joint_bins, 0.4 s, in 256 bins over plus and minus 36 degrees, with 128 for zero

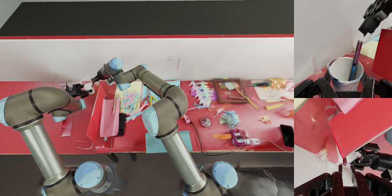R joints 125 -35 55 -147 -64 -5, 620 426 153, 16 67 -72, -79 53 31, 20. L joints 115 -42 106 -191 -150 -129, 622 500 58, 62 -67 -40, -73 -68 0, 67. Camera -86 38 1041, 53 1 -85, 0 -100 -1

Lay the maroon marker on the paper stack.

130 137 118 127 127 130 57 128 128 128 128 128 128 79
